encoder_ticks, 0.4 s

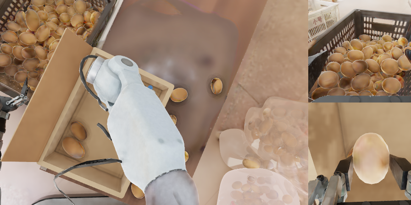R joints -107 -83 48 91 -73 33 33, 502 -136 164, 4 4 -100, -90 44 -2, 48. L joints 77 -78 -31 -114 -11 24 6, 543 207 103, 95 -16 -27, -16 -99 0, 101. Camera 437 -155 1000, 2 -12 -99, 0 -99 12
829,1103,2589,3089,1215,2419,2421,48,2927,1166,1692,746,1928,2324,2112,101

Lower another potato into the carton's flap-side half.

757,1081,2631,3073,1206,2409,2379,36,2927,1166,1692,746,1928,2324,2112,101
